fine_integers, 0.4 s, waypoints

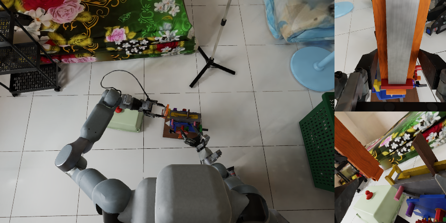R 383 -61 290, 85 52 -7, 40 -73 -55, 100. L 452 61 355, -11 -92 -38, -98 17 -12, 50. Camera 59 51 1515, 32 0 -95, 0 -100 0
38325,-6073,29002,-18801,377,-14735,10005,45164,6146,35462,12922,-16638,10039,4991

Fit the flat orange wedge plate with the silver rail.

38323,-6093,28987,-18819,389,-14712,10137,47535,4328,35495,12688,-15255,10686,3644
